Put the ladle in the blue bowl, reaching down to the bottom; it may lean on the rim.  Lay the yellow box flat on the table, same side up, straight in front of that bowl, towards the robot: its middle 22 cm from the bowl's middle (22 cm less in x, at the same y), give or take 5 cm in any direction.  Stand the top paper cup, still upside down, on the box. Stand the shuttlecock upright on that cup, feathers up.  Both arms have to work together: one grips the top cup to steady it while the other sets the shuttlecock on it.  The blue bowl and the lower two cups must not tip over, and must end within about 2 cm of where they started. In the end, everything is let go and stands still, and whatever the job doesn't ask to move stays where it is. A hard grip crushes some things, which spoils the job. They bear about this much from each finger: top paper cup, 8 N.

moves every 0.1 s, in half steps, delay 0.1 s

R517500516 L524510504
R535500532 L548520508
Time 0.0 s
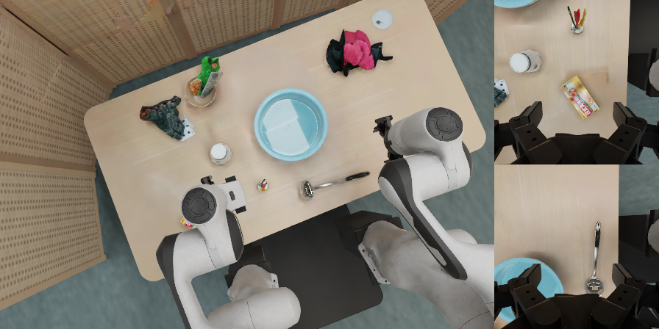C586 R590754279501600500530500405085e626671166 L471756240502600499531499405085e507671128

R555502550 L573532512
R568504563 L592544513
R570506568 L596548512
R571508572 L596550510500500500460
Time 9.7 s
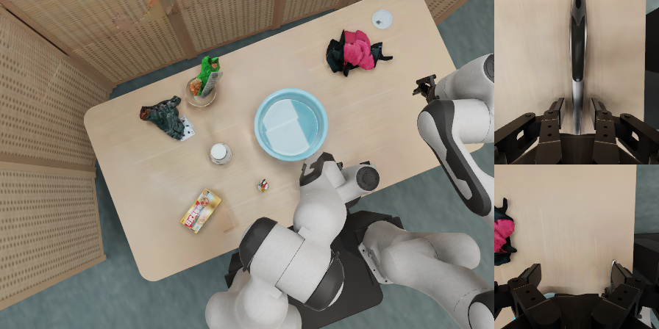C586 R619755306501600500530500405085e622663189 L576830255500600500526500403028e514681211

L498498499500500500477
L498498499500500500486
L498498499500500500487
L498498499500500500487
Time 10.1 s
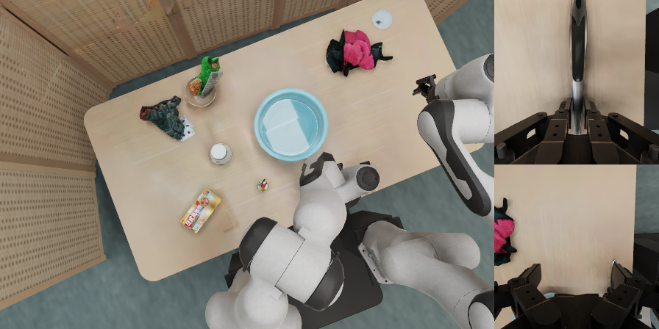C586 R619755306501600500530500405085e622663189 L576829255500600500526500403013e514680211

L498498499500500500487
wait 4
L498470499
L496440499
L491396513501496498490
L481360524501494498490
L467340540503490497490
L457334549505490497490
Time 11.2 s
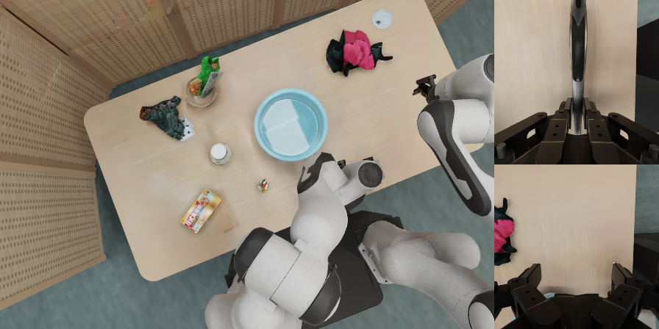C586 R619755306501600500530500405085e622663189 L577818258504600500530499405013e511675204

L447348564505488495490
L441364576505486495490
L444404579502488493490
L453438581500490494490
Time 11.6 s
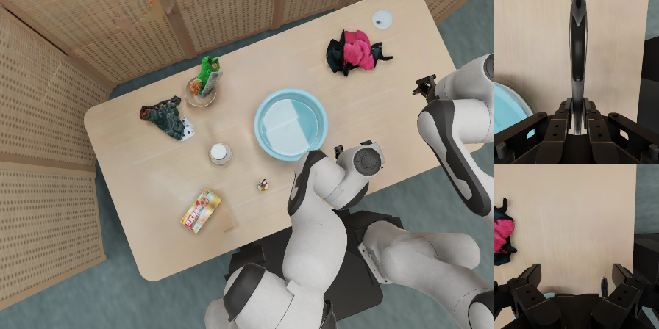C586 R619755306501600500530500405085e622663189 L570796269507600505538502408013e507668191

L461464581498492492490
L477482560496496493490
L480492563496496493490
L482500571496496491490
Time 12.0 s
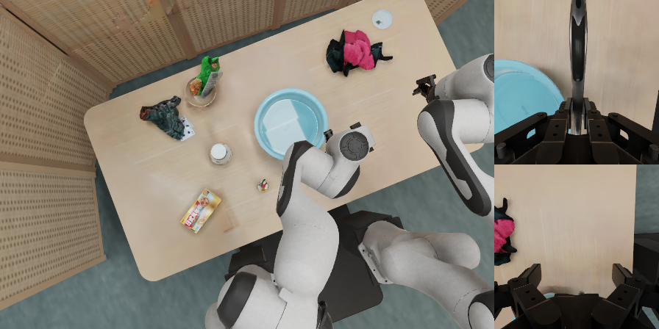C586 R619755306501600500530500405085e622663189 L562789282509599509545504411013e505667190

L478502582496496491490
L482504573496498493490
L480506580496498493490
L479508584496496493490
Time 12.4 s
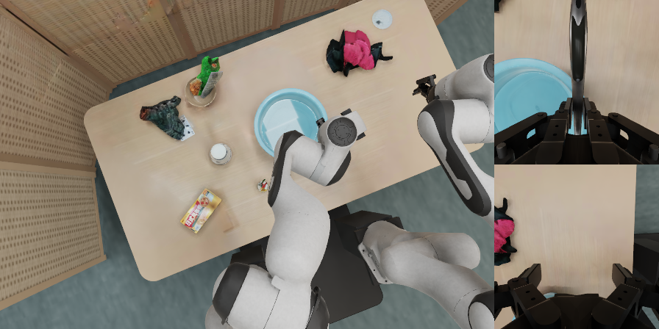C586 R619755306501600500530500405085e622663189 L558789291511599510549503413013e503669194

L475508593498496492490
L479506578497498495490
L478514580498498492490
L476520583500498492490
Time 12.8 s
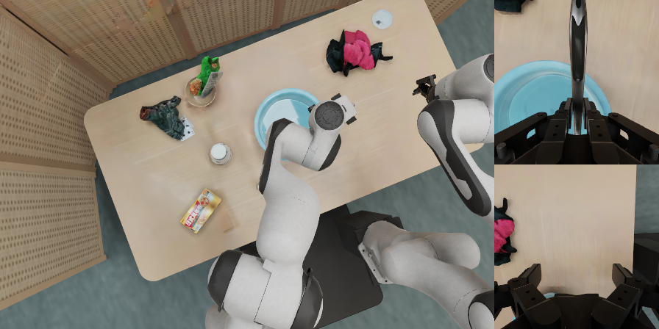C586 R619755306501600500530500405085e622663189 L553789301514598511553502415013e501672201

L472526590501498489490
L479524578502498491490
L484546558511500479490
L490566540518502468490
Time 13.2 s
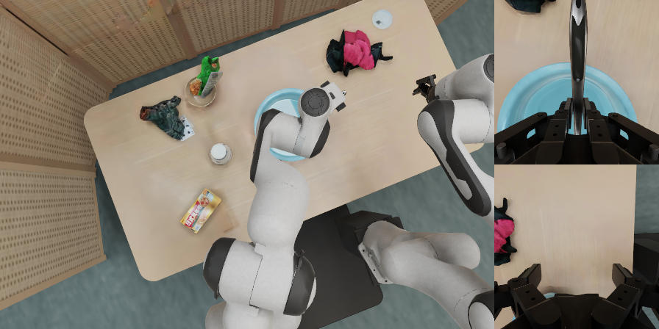C586 R619755306501600500530500405085e622663189 L548792311517598513556501417013e498675207

L497558521515504471490
L497564503515504469490
L503556497517504469490
L508544498517504471490
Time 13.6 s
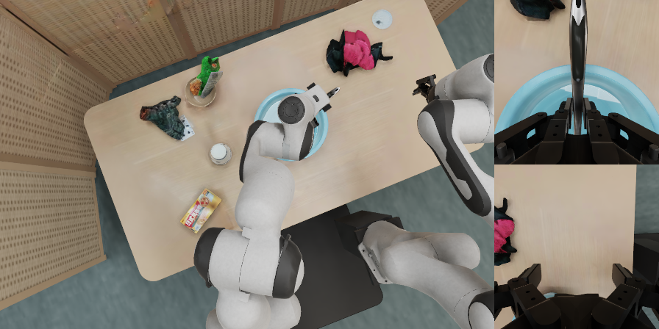C586 R619755306501600500530500405085e622663189 L545801315530593521557501418013e492679213

L507542496514504474490
L508536500513504478490
L511528503511504480490
L512520505508504483490
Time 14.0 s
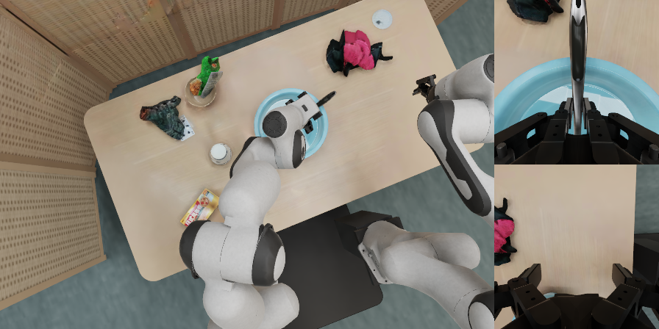C586 R619755306501600500530500405085e622663189 L544808314539588527556501417013e484684217

L514516507505504488490
L514512507504502491490
L515512509504502493490
L515512509504502493490
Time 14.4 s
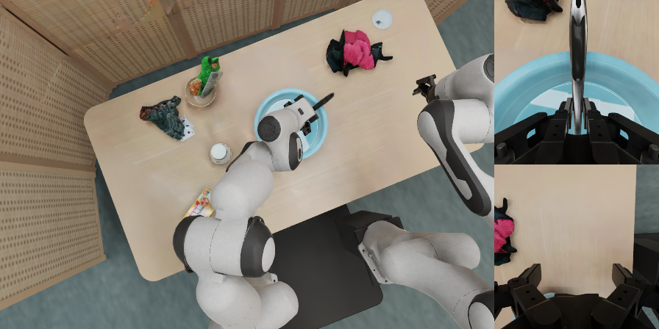C586 R619755306501600500530500405085e622663189 L544812313543586529556500417013e480687220

L514512507504502493490
L514508507502502493490
L512504507502502493490
L512498507503504495490
